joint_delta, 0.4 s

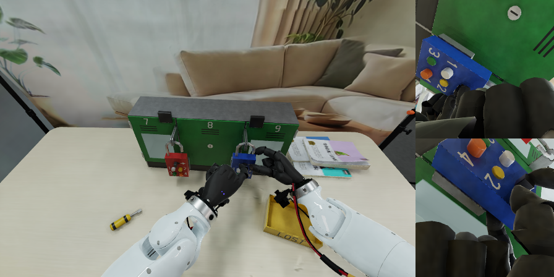R joints -64 -49 34 -65 6 -41 -25, 520 -144 157, 9 98 15, -100 9 3, 21, tips -4 -137 189, -4 -166 188, -20 -127 109, -5 -129 101, 11 -124 92. L joints 82 -78 -46 -90 132 7 4, 481 -57 138, 67 -21 -72, 60 -42 68, 94, tips -63 75 188, -55 183 194, -34 122 110, -15 126 105, -3 128 97. Camera 161 -12 613, 71 1 -70, 0 -100 -1

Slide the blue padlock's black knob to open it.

R501488498521494489495479t500500500i500500500 L529534494424497480476501t500500500i500500500
